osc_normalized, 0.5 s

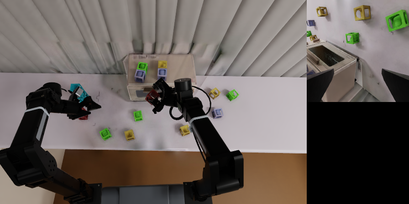R 401 -54 238, 39 71 -59, -75 62 24, 45. L 353 225 212, 19 -63 -76, -8 76 -65, 84. Camera 56 -47 960, 41 -1 -91, -1 -100 0

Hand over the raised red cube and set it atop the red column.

[-0.164, 0.399, -0.127, 0.120, -0.010, 0.253, 0.40, -0.043, -0.198, 0.032, -0.273, 0.130, -0.014, -1.00]
